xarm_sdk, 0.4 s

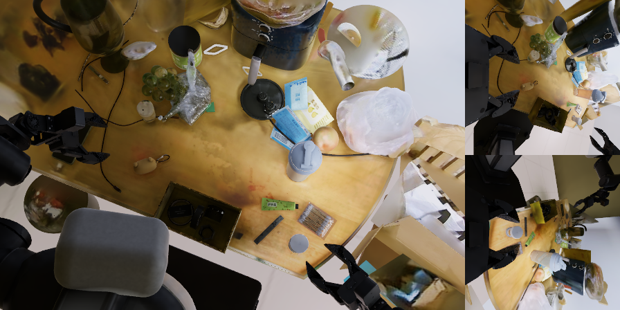R 276 -361 131, 40 76 -50, 89 -46 2, 61. L 349 262 173, 32 -49 -81, -87 -50 -4, 73. Camera 131 -184 1410, 24 9 -97, 37 -93 0
right.set_servo_cartesian([275.8, -361.5, 130.5, 178.0, -59.8, 64.5])
right.set_gripper_position(565)
left.set_servo_cartesian([348.7, 261.6, 173.0, -176.9, -35.7, -61.9])
left.set_gripper_position(673)

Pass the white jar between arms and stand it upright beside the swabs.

right.set_servo_cartesian([272.0, -359.7, 128.6, 179.6, -59.7, 62.9])
right.set_gripper_position(574)
left.set_servo_cartesian([348.8, 261.5, 173.2, -176.8, -35.7, -61.9])
left.set_gripper_position(679)
